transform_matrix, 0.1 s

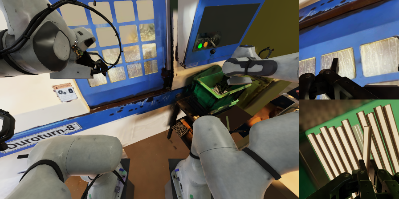R 521 -562 132, -1 -8 -100, -2 100 -8, 11. L 349 262 399, 46 -2 -89, 0 100 -2, 88. Camera -107 -4 700, 69 0 -72, 0 -100 0
right matrix: -1.000 -0.016 -0.008 0.521 -0.015 0.997 -0.080 -0.562 0.009 -0.080 -0.997 0.132; gripper: 0.011
left matrix: -0.885 -0.001 0.465 0.349 -0.011 1.000 -0.019 0.262 -0.465 -0.022 -0.885 0.399; gripper: 0.088

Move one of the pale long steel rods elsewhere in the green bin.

right matrix: -1.000 -0.013 -0.001 0.520 -0.013 0.998 -0.068 -0.555 0.002 -0.068 -0.998 0.150; gripper: 0.000
